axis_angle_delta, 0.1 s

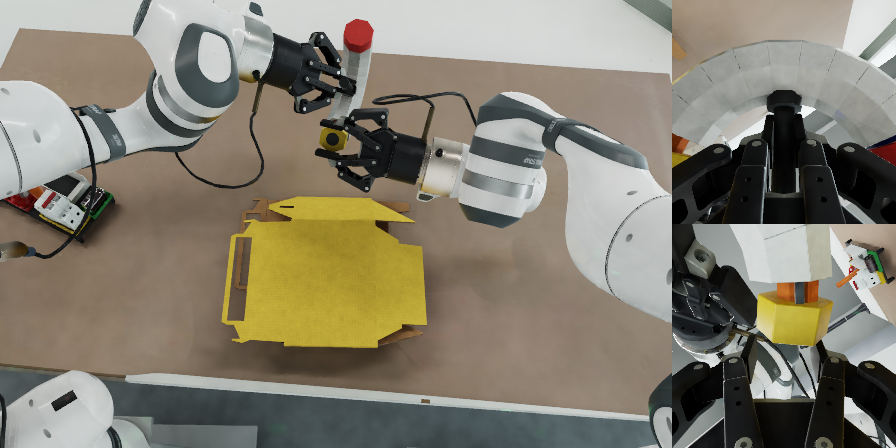R 492 44 266, 21 98 0, -59 12 -80, 48. L 598 14 271, 21 -78 -59, 82 -18 54, 17. Camera 8 1 965, 43 2 -90, 7 -100 2

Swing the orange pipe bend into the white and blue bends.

right position: -1.2 -0.9 0.3; rotation: -0.85 -0.53 0.00 0.7; gripper: 0.9
left position: 0.0 0.0 0.0; rotation: -0.87 -0.46 -0.18 0.1; gripper: 0.0
